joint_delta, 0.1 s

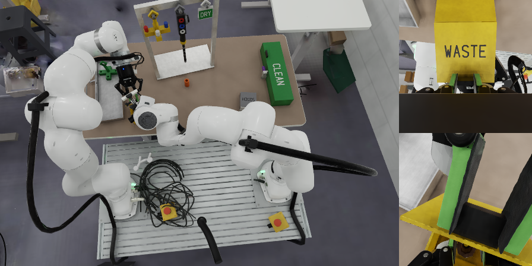R joints 84 31 -21 -101 -29 157 63, 360 275 49, 52 30 -80, 51 -86 1, 34. L joints 4 16 -14 -103 -14 68 -19, 382 280 142, -78 -13 -62, 17 -99 0, 28. Camera -182 3 1127, 34 -2 -94, -9 -100 -1

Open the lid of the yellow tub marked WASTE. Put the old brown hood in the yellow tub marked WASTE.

R515459496474489482505501 L500500500500500500500472
